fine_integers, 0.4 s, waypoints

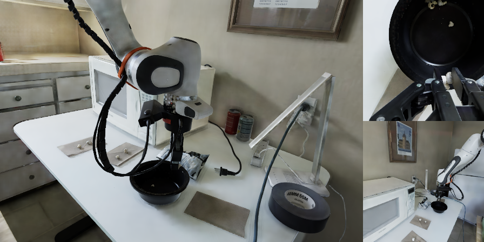R 492 -139 106, -1 0 -100, 70 71 -1, 20. Camera 60 -517 471, 71 60 -37, 67 -74 8
49228,-13945,10570,-11857,-29025,49,2010

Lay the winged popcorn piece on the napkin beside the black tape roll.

50680,-23059,7861,-10227,-29667,77,1933
